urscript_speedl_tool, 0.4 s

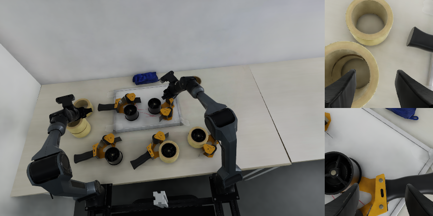R 22 868 604, -35 86 37, 74 1 67, 55. L -447 841 451, -15 87 46, 96 1 29, 46. Camera 1001, -2 87 50, 100 2 0

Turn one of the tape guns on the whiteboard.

speedl(in_tool([0.000, 0.000, 0.000, 0.00, 0.00, 0.00]), a=5) # right
rq_move(113) # right
speedl(in_tool([0.000, 0.001, 0.002, 0.00, 0.00, 0.00]), a=5) # left
rq_move(137) # left
